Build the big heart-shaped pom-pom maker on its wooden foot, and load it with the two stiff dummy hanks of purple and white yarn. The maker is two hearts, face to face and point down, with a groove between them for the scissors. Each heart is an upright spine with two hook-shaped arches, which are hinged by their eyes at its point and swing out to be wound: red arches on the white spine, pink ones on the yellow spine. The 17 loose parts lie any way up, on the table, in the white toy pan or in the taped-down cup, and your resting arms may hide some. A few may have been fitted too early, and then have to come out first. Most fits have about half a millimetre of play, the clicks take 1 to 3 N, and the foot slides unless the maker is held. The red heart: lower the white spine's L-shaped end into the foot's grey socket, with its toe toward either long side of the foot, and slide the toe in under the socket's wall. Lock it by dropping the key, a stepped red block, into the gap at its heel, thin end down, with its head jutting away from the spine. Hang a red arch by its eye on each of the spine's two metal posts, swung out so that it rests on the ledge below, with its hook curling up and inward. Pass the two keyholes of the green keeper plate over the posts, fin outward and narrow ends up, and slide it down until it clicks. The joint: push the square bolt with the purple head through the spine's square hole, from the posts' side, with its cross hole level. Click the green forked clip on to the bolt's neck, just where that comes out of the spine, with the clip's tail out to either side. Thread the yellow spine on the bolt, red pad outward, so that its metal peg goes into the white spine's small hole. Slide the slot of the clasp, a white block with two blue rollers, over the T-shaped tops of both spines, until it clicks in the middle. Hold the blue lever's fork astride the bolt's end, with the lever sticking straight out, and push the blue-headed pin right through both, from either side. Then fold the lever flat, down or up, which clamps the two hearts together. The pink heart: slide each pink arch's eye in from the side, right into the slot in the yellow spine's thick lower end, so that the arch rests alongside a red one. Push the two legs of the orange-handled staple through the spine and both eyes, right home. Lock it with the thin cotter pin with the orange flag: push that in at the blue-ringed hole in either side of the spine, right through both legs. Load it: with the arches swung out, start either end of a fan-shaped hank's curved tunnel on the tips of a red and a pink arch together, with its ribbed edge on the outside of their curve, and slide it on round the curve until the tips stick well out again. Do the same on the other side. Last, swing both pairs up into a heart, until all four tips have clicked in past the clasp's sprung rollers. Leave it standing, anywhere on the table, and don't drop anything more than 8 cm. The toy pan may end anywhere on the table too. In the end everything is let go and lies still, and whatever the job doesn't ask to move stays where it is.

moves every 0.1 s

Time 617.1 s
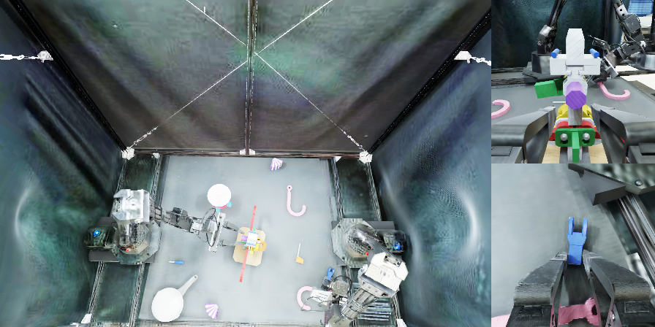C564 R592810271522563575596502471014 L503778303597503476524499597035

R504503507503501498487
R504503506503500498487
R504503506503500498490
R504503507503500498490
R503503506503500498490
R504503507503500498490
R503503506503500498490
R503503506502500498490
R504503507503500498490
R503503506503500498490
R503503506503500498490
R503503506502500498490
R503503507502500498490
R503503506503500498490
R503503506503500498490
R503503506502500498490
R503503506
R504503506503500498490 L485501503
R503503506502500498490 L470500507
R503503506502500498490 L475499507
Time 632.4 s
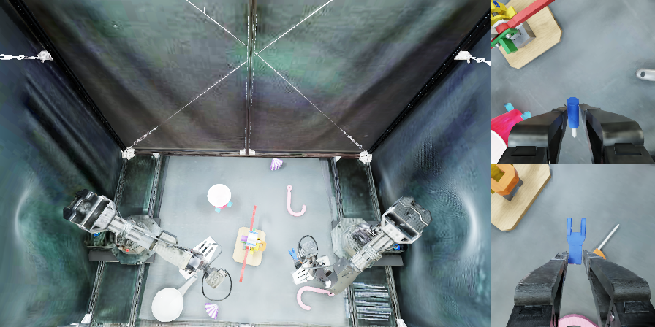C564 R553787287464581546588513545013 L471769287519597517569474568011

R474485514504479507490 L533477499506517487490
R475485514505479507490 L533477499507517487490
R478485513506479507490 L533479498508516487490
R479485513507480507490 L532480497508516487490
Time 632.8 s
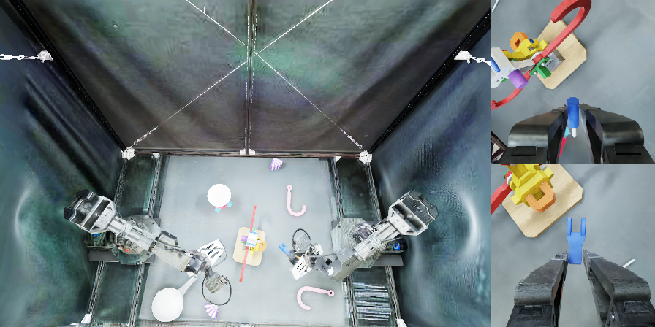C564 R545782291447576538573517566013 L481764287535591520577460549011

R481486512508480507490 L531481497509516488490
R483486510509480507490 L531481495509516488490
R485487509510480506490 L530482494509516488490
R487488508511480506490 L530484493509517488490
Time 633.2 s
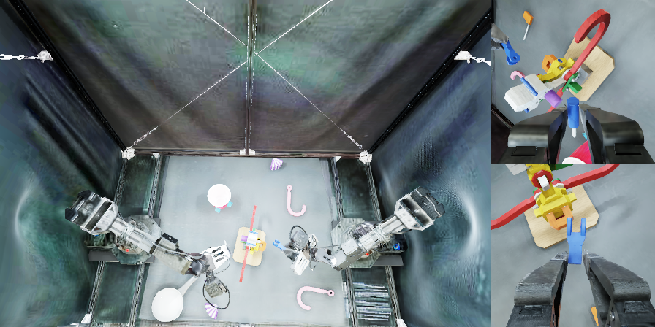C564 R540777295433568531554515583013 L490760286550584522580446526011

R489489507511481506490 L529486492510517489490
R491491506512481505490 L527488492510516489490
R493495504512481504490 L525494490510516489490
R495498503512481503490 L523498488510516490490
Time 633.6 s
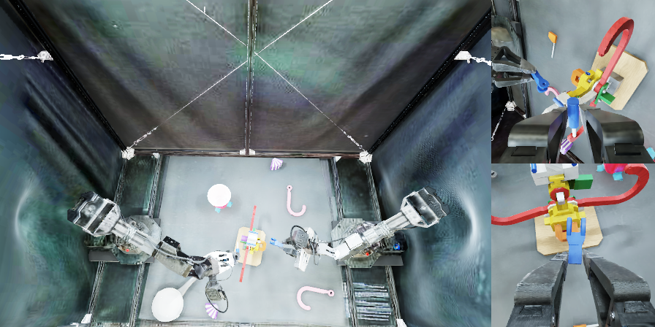C564 R537774297423560523533506594013 L499757283563575520576435502011

R490503503509485502490 L515515487508515493490
R484507503507490501490 L509529489507514495490
R485508503505494500490 L505527491504510496490
R490505501503497500490 L511523496501505497490
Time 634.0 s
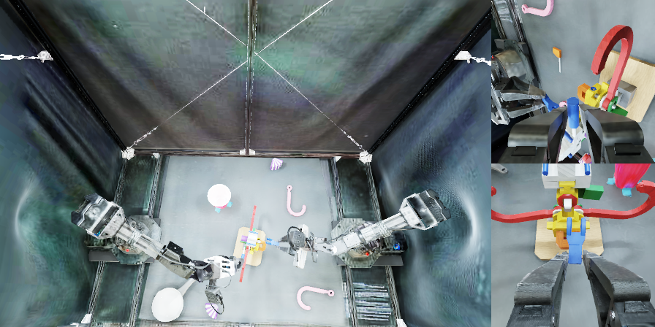C564 R534776298420557518522500598013 L503766280570570516572432485011

R494502500 L516519500
R496502499 L518517503
R497502500 L513510506
R497501500 L513505507
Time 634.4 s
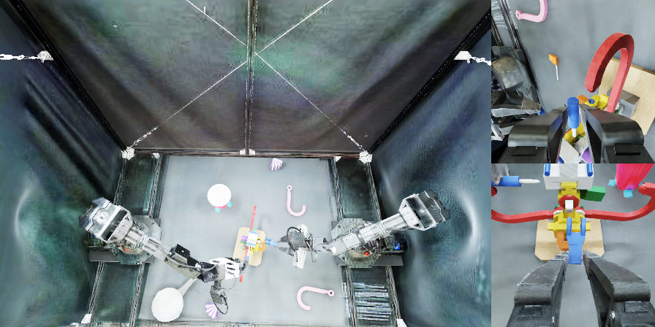C564 R533776298419557517521500598013 L507773279570570515572433483011

R497501500 L514503505
R498502500 L514502504
R497501500 L513499504498499498490
R498502500 L512499504
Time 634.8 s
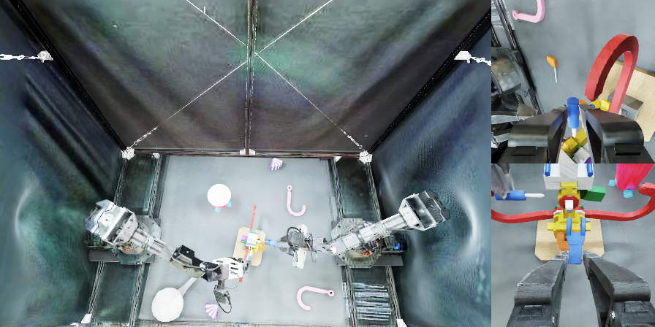C564 R533776298419556517521500598013 L510776280569571515572433483011

R497501500 L512499505498498498490
R497501500 L511499505498498498490
R497501500 L511498504498498498490
R498502500 L509496504498498498490
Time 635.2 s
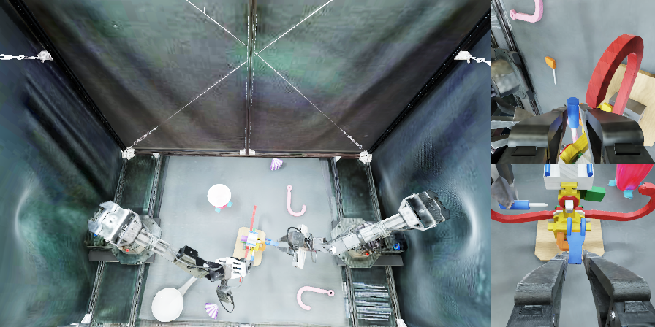C564 R533776298419556517521500598013 L512778280569571515572433483011

R498502500 L508494504498498497490
R497501500 L506492504498499497490
R498502500 L506492504498498498490
R498502500 L505493503498499498490
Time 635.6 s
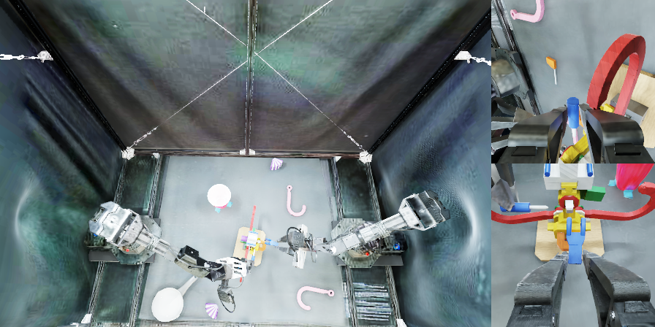C564 R533776298419556517521500598013 L512779280569571515572433483011

R497501500 L504492503
R498502500 L504494504
R498502500 L504494504
R497501500 L504492504
R497501500 L504492504
R497501500 L504494504
R498502500 L504494504
R498502500 L504492504
R497501500 L504494505
R498502500 L504494504
R497501500 L504493504
R497501500 L504494504
R497501500 L504492503
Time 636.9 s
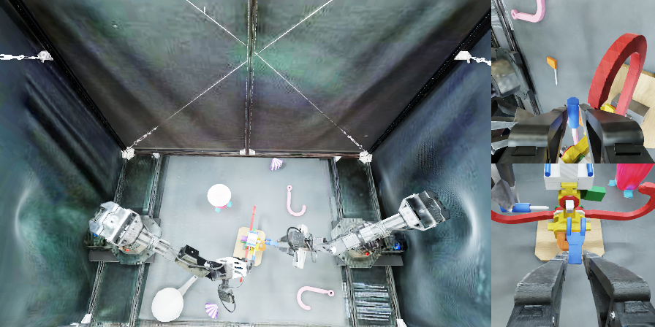C564 R533776298419556517521500598013 L513778280569570514572433483011

R497501500 L503493504
R498501500 L502494502
R497501500 L502495501
R498502500 L502494501
R497501500 L502494501
R498502500 L502495501
R497501500 L502495500
R498502500 L502495501
R497501500 L502495501
R498501500 L501495501
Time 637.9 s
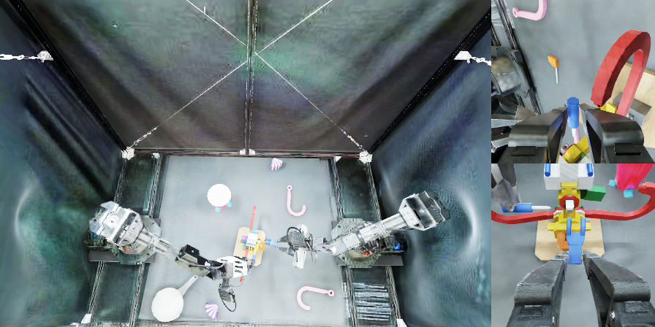C564 R533776298419556517521500598013 L513778281570570515572432484011

R497501500 L501495501
R497501500 L500497500
R498501500 L501496500
R497501500 L501496500
R497501500 L500497500
R497501500 L500498500
R498501500 L500498500
R497501500
R497501500
R497501500 L500498500
R497501500
R497501500 L500498500
R498502500 L500498501
R496504500499498498490 L500498500
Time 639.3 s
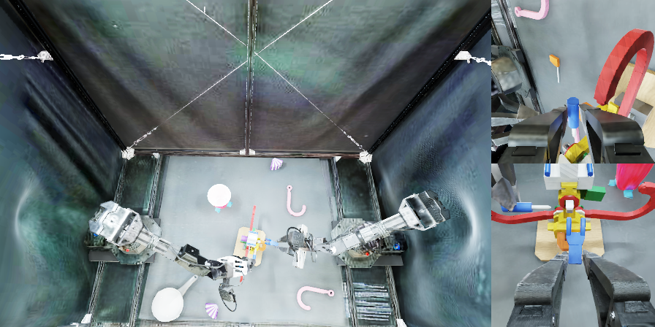C564 R533776298419556517521500598013 L513777281570570514571432484011

R494506500498496497490
R492507501497496497490
R491507500497496497490
R492503499499496498490
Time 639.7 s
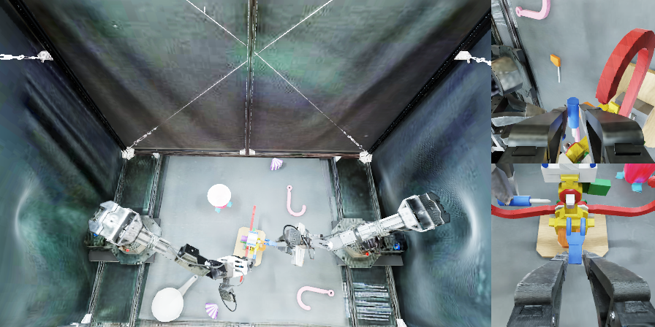C564 R532779298421560511517503599013 L513777281570570514571431484011

R493499499
R494498499
R495498500
R495498499
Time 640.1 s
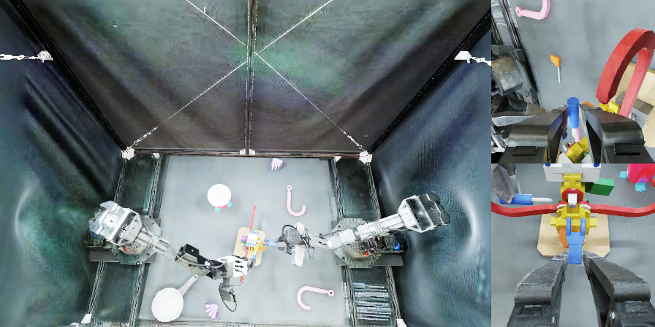C564 R532779298421561510515503599013 L513777281570570514571431484011

R495498500
R495498500
R495498499
R495498500
R495498499
R495498500
R495498500
R495498500
R495498500
R495496498
R495495496501501501490
R494494496
R494495495
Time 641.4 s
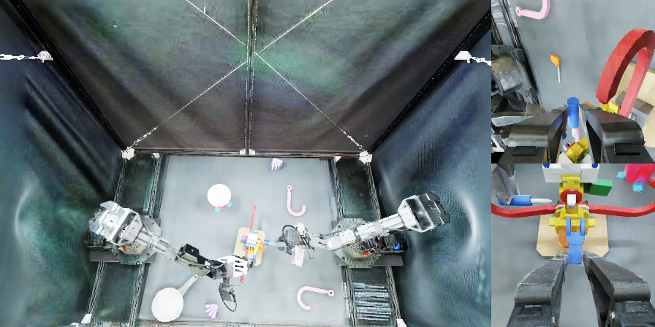C564 R532779298421561512517503599013 L513777281570570514571431484011

R494496496
R495497496
R495497496
R495498496
R495497496
R494497497
R495498496
R495497496
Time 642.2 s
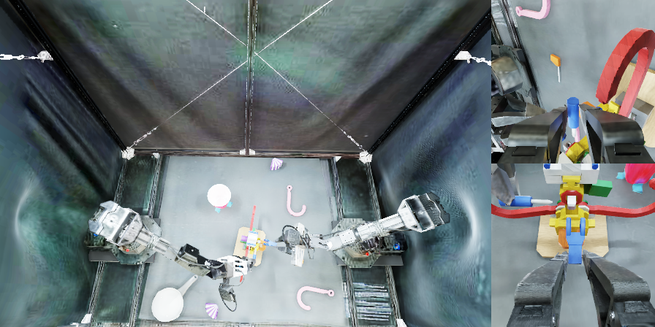C564 R532778298421561512517503599013 L513777281570570514571431484011

R495497496
R495497496
R495497497
R495498496
R495498496
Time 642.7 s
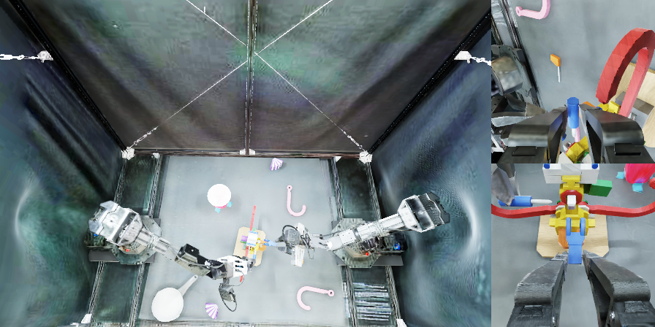C564 R532779298421561512517503599013 L513777281570570514571431484011

R495497496
R495497495
R494497493
R494497493
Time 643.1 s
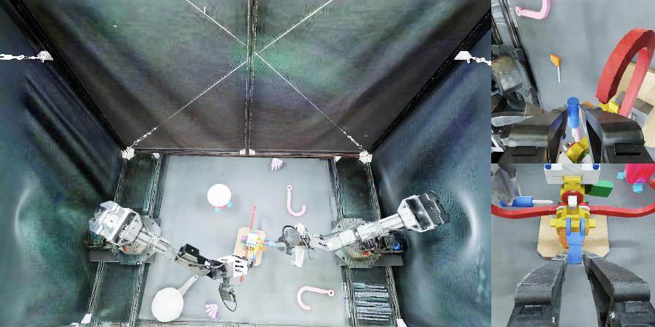C564 R532778298421561512517503599013 L513777281570570514571431484011

R494497494
R495498496
R495497497
R495497496
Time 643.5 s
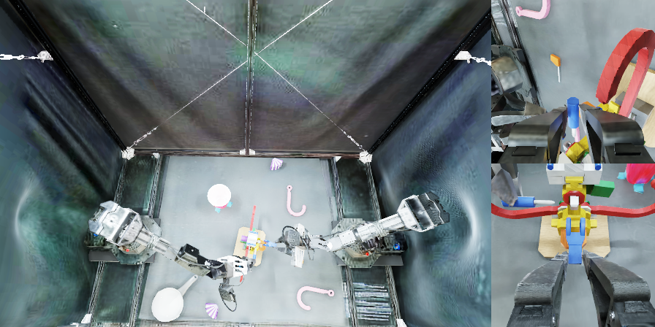C564 R532778297421561512517503599013 L513777281570570514571431484011

R495498496
R494498497
R494497496
R495498496
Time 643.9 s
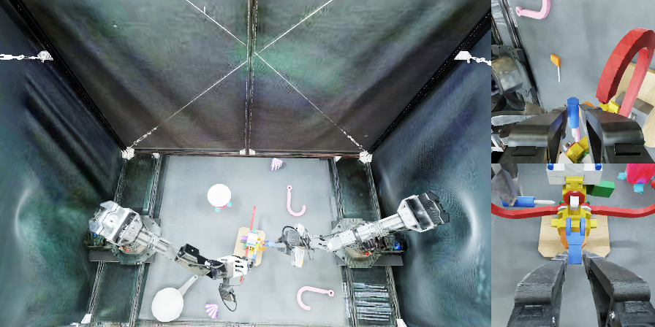C564 R532778297421561512517503599013 L513777281570570514571431484011

R495497497
R495497497
R494497496
R494497496
R495498497
R495498496
R495498496
R493497497500499501490
R491497497
